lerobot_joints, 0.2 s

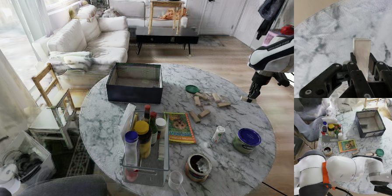R joints -28 41 -15 -91 15 131 -75, 523 -451 63, -2 1 -100, -42 91 2, 25. Camera 369 454 597, 59 -51 -63, -63 -78 5
{"j1.pos": -28.1, "j2.pos": 41.5, "j3.pos": -15.1, "j4.pos": -91.3, "j5.pos": 14.8, "j6.pos": 130.6, "j7.pos": -75.0, "grip.pos": 28}

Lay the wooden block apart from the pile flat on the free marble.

{"j1.pos": -22.8, "j2.pos": 35.9, "j3.pos": -16.9, "j4.pos": -101.9, "j5.pos": 16.6, "j6.pos": 136.5, "j7.pos": -62.1, "grip.pos": 0}
